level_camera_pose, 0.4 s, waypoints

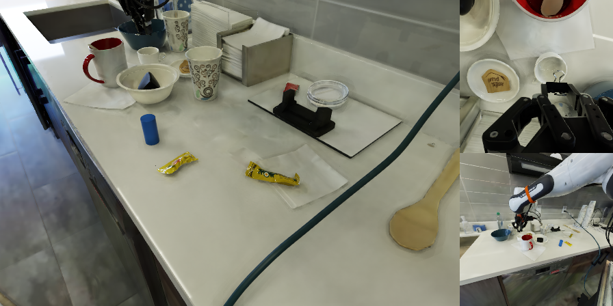R -250 272 912, 11 99 13, -76 0 65, 32. Camera 387, -1 63 78, 100 1 0
R438568478511599513424500565032

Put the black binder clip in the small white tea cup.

R438570478511599513424500565000
